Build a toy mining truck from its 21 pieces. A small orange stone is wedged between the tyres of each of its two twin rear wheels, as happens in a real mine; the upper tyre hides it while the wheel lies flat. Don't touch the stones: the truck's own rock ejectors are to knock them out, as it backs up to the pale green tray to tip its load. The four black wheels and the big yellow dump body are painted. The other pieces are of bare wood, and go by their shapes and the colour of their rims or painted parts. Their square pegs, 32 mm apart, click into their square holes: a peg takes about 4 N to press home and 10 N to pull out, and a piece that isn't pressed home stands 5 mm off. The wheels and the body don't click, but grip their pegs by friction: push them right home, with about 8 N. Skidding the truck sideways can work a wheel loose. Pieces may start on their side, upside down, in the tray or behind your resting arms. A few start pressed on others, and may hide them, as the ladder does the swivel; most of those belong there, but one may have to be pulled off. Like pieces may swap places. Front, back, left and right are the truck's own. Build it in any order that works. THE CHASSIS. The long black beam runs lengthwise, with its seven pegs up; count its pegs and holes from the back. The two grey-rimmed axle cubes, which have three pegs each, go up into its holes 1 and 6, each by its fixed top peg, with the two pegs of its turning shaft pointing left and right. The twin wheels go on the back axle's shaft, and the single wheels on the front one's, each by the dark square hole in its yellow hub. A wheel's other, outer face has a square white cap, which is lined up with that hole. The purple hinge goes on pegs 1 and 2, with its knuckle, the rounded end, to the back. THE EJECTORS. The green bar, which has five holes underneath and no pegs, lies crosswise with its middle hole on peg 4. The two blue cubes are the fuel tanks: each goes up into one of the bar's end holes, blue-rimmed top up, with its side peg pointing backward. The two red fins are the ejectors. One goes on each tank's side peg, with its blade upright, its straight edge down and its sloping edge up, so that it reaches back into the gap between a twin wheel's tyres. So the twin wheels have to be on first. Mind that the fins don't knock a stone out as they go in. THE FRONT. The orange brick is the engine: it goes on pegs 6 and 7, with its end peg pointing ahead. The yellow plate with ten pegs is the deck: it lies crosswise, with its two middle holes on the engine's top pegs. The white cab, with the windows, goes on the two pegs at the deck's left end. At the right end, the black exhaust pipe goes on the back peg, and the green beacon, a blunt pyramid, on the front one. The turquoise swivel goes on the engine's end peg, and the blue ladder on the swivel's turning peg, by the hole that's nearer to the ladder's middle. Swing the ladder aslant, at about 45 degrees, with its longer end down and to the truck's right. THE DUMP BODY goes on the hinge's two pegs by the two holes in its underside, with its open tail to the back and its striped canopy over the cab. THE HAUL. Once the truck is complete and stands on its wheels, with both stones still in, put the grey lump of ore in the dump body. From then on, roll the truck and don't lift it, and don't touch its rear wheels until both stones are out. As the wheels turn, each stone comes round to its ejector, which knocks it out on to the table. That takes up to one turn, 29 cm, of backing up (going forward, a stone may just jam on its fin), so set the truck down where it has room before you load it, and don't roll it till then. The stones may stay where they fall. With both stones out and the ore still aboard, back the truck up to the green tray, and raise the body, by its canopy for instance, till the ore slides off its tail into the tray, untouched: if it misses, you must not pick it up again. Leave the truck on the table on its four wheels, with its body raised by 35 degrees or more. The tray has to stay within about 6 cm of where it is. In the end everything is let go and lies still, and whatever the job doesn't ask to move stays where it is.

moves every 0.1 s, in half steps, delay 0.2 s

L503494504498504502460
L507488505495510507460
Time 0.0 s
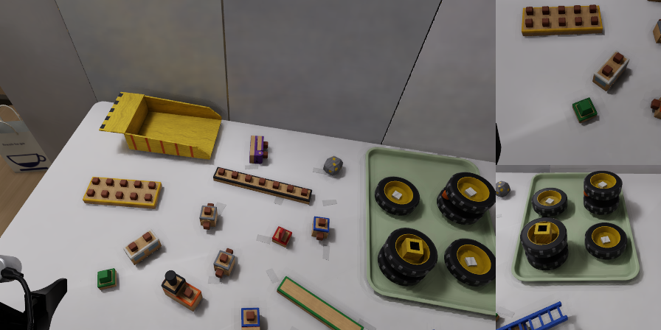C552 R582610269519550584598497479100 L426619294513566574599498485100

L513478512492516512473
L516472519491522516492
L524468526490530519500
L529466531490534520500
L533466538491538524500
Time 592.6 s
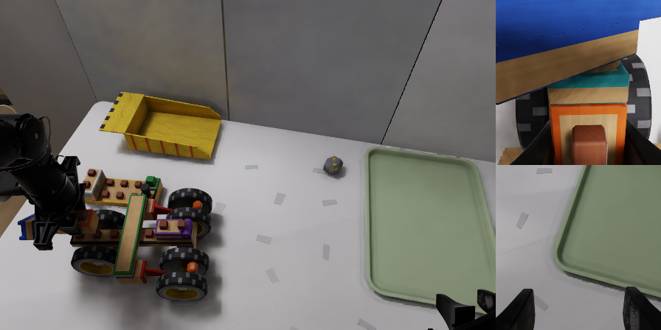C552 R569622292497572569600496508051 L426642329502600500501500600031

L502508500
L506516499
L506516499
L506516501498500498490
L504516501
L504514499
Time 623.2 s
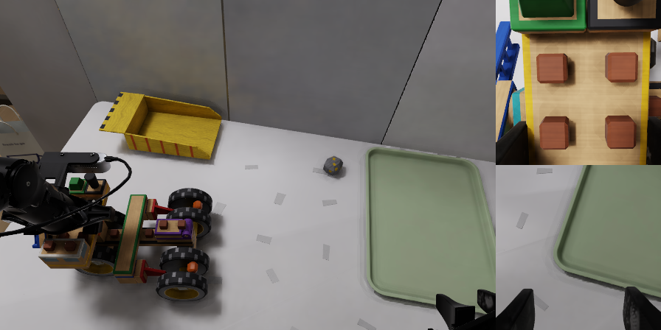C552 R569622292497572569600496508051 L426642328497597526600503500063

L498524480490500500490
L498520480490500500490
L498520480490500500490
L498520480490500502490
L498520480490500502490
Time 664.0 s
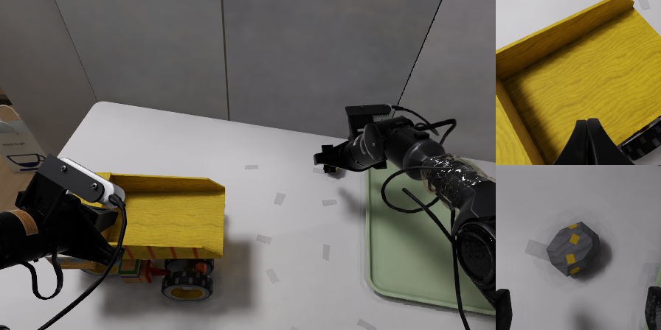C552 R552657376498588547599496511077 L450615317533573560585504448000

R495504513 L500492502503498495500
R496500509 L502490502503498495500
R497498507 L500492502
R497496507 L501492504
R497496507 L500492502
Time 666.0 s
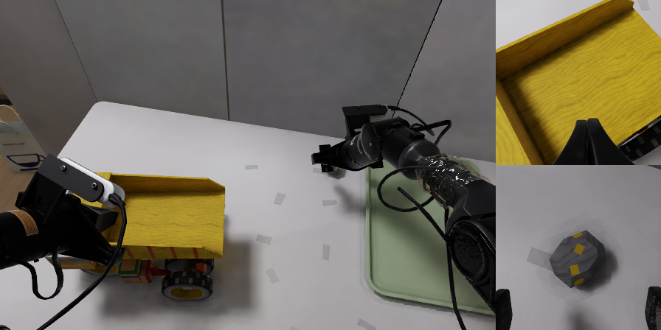C552 R551659378497588547599497512077 L450615317534573560586503449000

R497542525 L501492504
R497540525 L501490504
R497536523 L500490502
R498530519 L500492502
R499524516 L500492502
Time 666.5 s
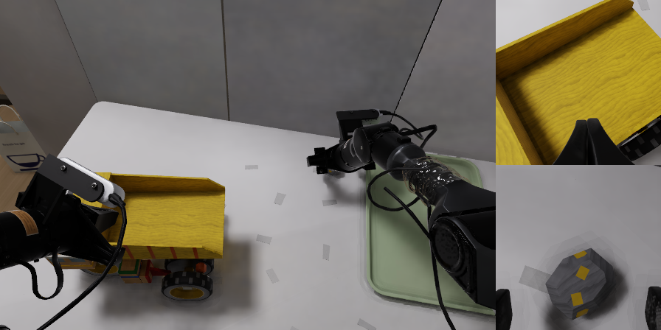C552 R550666383497588547599497512077 L450615316534573560586503449000

R499518513 L500490502
R500514510 L500492502
R501508506 L500492502
R501502504 L500490502
R502498502502500500460 L500490502
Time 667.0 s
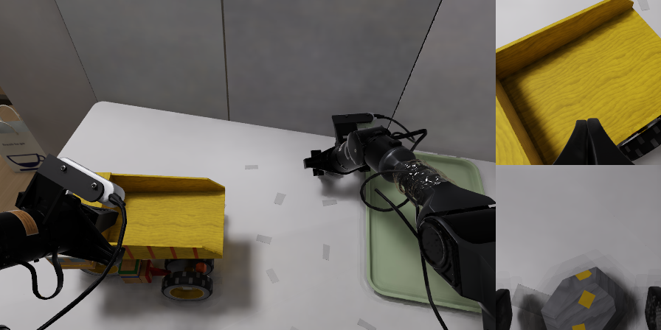C552 R549672386497588547599497512077 L450615316534573560586503449000

R502498502502500500460 L500492502
R502498502502500500460 L500492502
R502500498500502498460 L500492502
R504500497500502498460 L500492502
R504500497498502500460 L501490504
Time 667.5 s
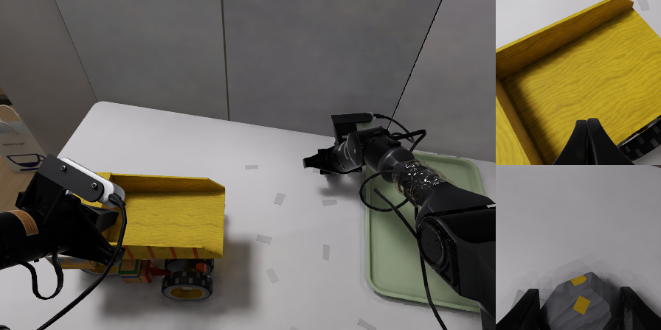C552 R549672387497588548599497512044 L450615316534573560586503449000

R505492497 L500490502
R504482497 L500492502
R503468495 L502492502
R503452495 L502490502
R502444498 L502492502
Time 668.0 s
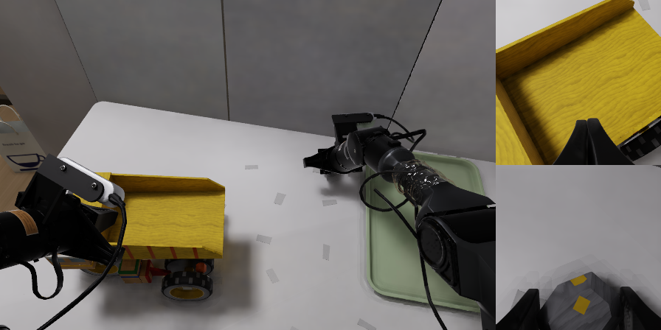C552 R549671386497588548599497512044 L450615317533573560586503449000

R502442498 L500492502
R502458498 L500490502
R501474496 L500492502
R502482498 L500490502
R502486498 L502492502
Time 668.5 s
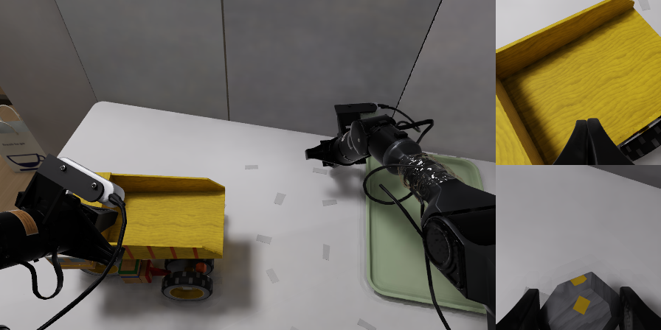C552 R549665387497588548599497512044 L450615317533573560586503448000

R502484498 L502492502
R502486498 L502490502
R502486498 L502490502
R502486498 L500492502
R502486498 L501492504
R501486496 L500492502
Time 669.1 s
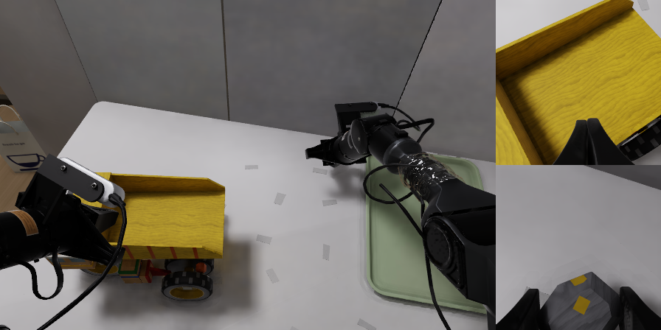C552 R549664387497588548599497512044 L450615316534573560586503449000

R502488498 L500492502
R502490500 L500492502
R502494498 L500492502
R502496498 L500490502
R500496498 L500492502
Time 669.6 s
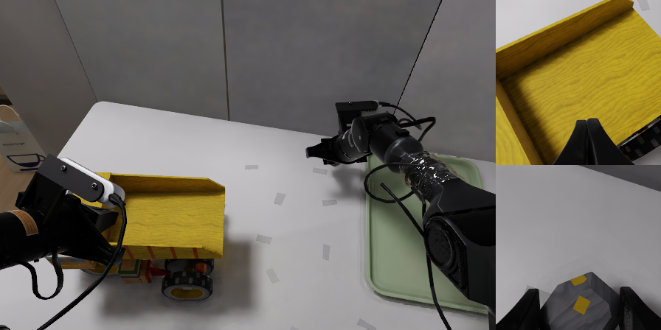C552 R549663386497588548599497512044 L450615317534573560586503449000

R502496498 L502492502
R500496498 L502492502
R502496498 L502492502
R502496498 L501492504
R502496498 L501492504
R500496498 L502492502
R500496498 L502492502
L502492502
L502494502
L502492502
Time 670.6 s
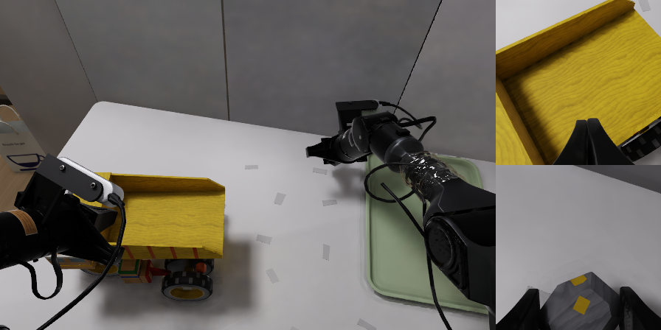C552 R549663386497588548599497512044 L450615317534572560586503449000

L502492502
L502492502
L500492502
L500492502
L502494502
R494492491498498500490 L493496506502496500500
R486484482 L483500508500490500500
R470474463496492499490 L472498514502484500500
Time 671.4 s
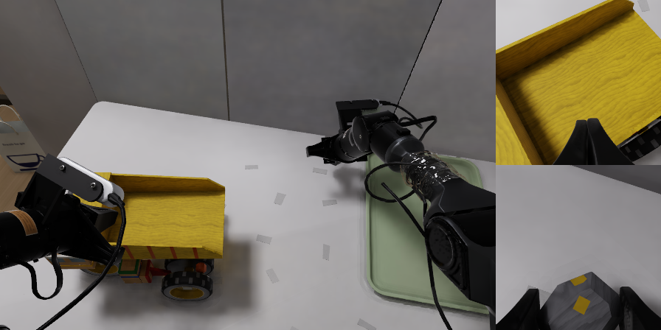C552 R550662386497588548599497512044 L450615317534572560586503449000

R452468449494488499490 L463498520502478500500
R456478458494488499490 L472498514502484500500
R452478457496486499490 L474496512502486498500
R449478451496486499490 L474496512502484498500
R441474445495484497490 L472494512504484497500
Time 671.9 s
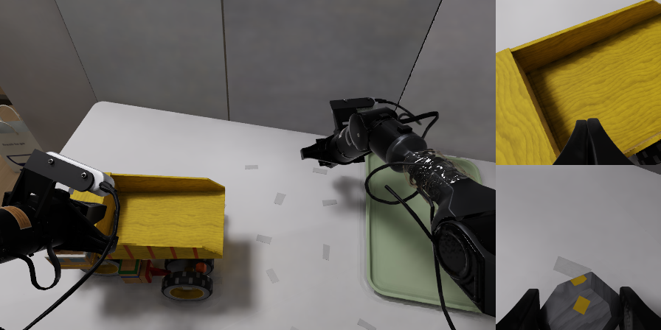C552 R545657380496589545599497516044 L445615319527573563590503458000

R435470444496482499490 L474494512504484497500
R433468445496480499490 L476494511504486497500
R433468445498480498490 L480492510504486497500
R431468445498480498490 L483492508504490497500
R431470445498480498490 L485492507504490497500
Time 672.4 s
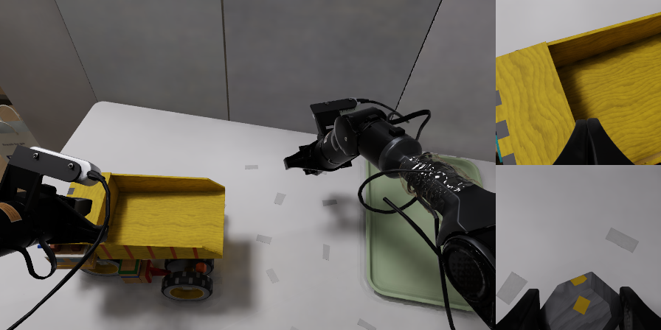C552 R533649369491590542596496527044 L439615321520572566595503468000

R431470445498478500490 L485492507504490499500
R432470447500478500490 L493492506504494497500
R430470447500478500490 L495492503504496497500
R428472448500478500490 L496492503
R426474448500478500490 L500492502
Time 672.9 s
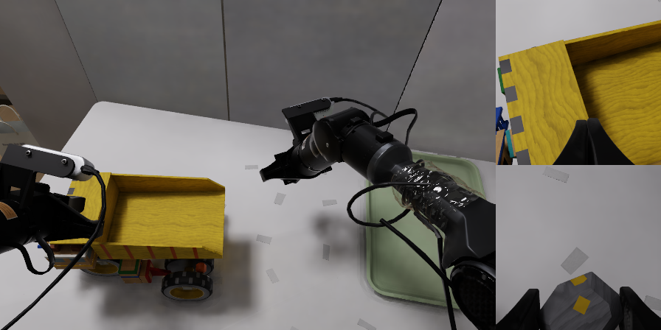C552 R520642359486590541592497540044 L437615322516572567596503474000

R424476449500478500490 L502492502
R424476451500478500490 L502492502
R423476453502476502490 L500492502
R421474455502476502490 L500492502
R418472458505476503490 L500492502
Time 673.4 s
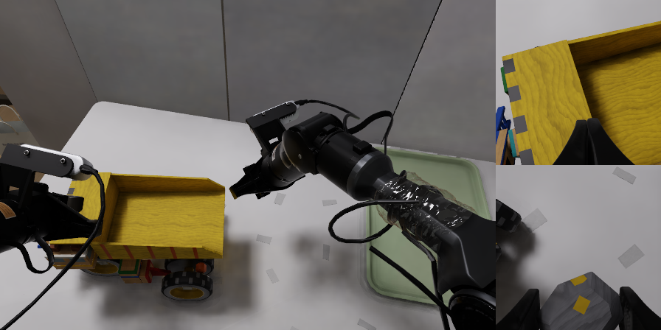C552 R505637349480590538585497553044 L436615322516572567596503474000

R416474459505478503490 L502492502
R416478459505478503490 L500492502
R418482460502478502490 L502492502
R416490460502478502490 L502492502
R414498463502478502490 L502492502
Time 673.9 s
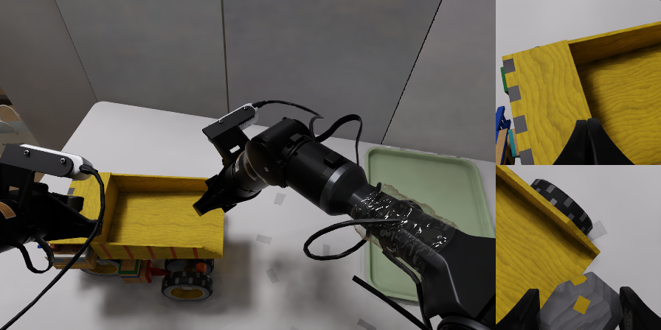C552 R489631340472589537575496566044 L436615322516572567596503474000

R426504471500482500490 L500492502
R440522478500486500490 L500492502
R454534485500490500490 L500492502
R461538490500492502490 L500492502
R469528496502494502490 L500492502
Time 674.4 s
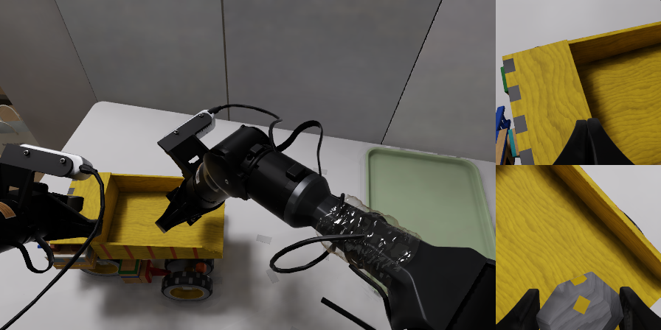C552 R476630334467588534567496574044 L436615322516572567597503474000

R477528499 L502492502
R485532499 L502492502
R488534501 L502492502
R490534500 L500492502
R490532500 L500492502
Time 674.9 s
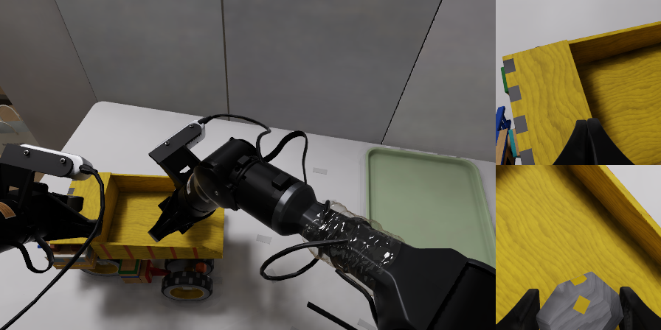C552 R472634333466588534565496576044 L436615322516572567596503474000

R490530500 L500492502
R490532500 L500492502
R492530500 L502492502
R492524500 L502494502
R492518500 L500494502
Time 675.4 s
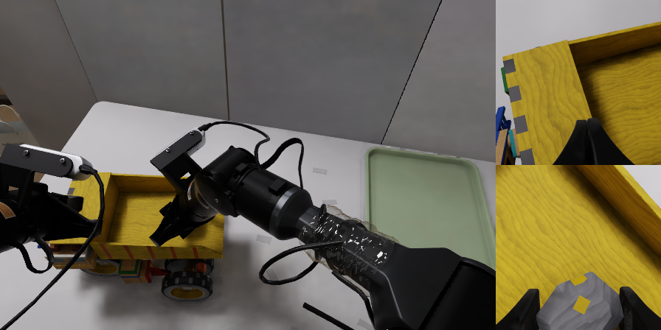C552 R472637333466588534565496576044 L436615322516572567596503474000

R492514500 L500494502
R492514500 L500494502
R492514500 L502494502
R493512497 L502494502
R495508497 L502494502
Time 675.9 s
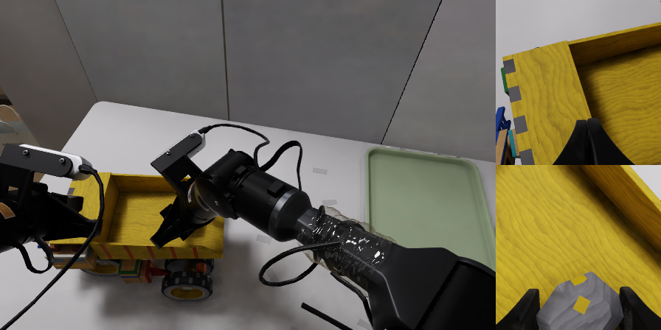C552 R472639333466588534565496576044 L436615322516572567596503474000

R496506499 L500494502
R496504499 L500494502
R496504499 L500494502
R496504501 L500494502
R496504499 L500494502
L500496502
L500496502
L500496502
